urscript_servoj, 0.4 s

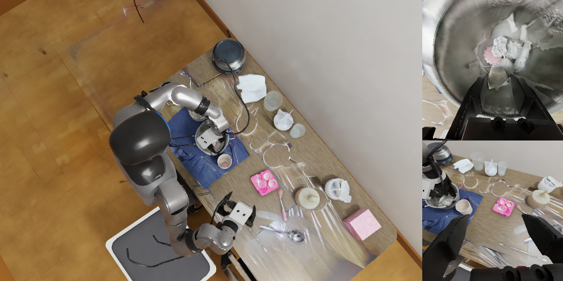R joints 13 -35 -69 -50 13 75 84, 163 -273 205, 75 32 -58, 37 -93 -3, 82. L joints -99 17 -112 29 -2 -26 -52, 254 -20 32, -6 0 -100, 0 100 0, 36. Camera 81 -214 1182, 12 17 -98, 80 -60 0
servoj([0.2273, -0.6131, -1.2074, -0.8641, 0.2345, 1.3155, 1.4607]) # right
rq_move(0) # right
servoj([-1.7293, 0.2980, -1.9631, 0.4997, -0.0317, -0.4622, -0.9150]) # left
rq_move(142) # left

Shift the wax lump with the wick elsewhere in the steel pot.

servoj([-1.7559, 0.3111, -1.9517, 0.4838, -0.0600, -0.4610, -0.9445]) # left
